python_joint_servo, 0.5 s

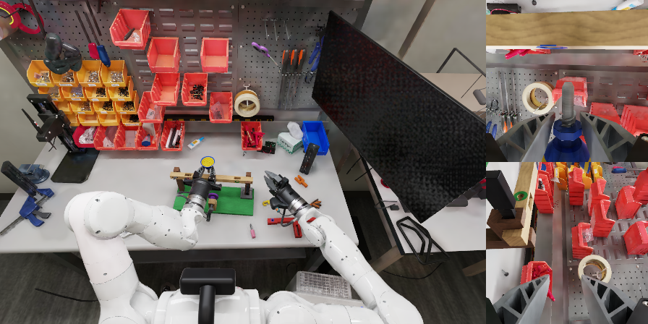R joints 28 4 -41 -120 -9 -11 -11, 511 -186 221, 78 62 0, 2 -3 100, 31. L joints -54 -76 63 -133 57 59 -58, 535 56 240, 99 -16 -3, 16 99 -1, 24. Camera -81 -61 1046, 62 -2 -78, 0 -100 3
right.servo_j([0.490, 0.064, -0.712, -2.089, -0.161, -0.194, -0.187])
right.gripper.move(0.031)
left.servo_j([-0.934, -1.330, 1.105, -2.319, 0.988, 1.030, -1.021])
left.gripper.move(0.024)

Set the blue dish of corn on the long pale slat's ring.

left.servo_j([-0.826, -1.330, 1.072, -2.277, 1.164, 1.026, -1.170])
left.gripper.move(0.000)
